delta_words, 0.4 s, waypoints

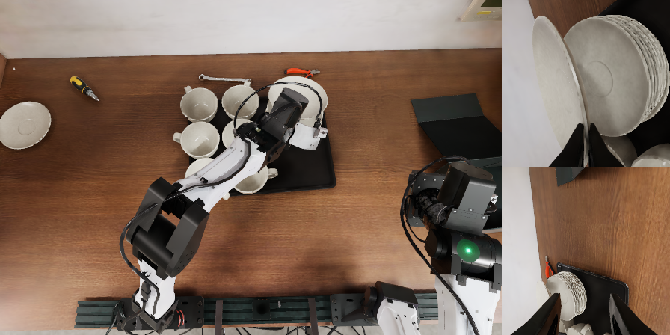R 326 678 218, 14 74 66, 0 66 -75, 36. L 84 774 425, 27 70 66, -26 71 -65, 5. Camera 920, -1 94 35, 100 1 0

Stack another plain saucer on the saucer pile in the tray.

R right 0 tipaway 0 close 1 L down 26 tipnear 2 tipleft 2 close 5
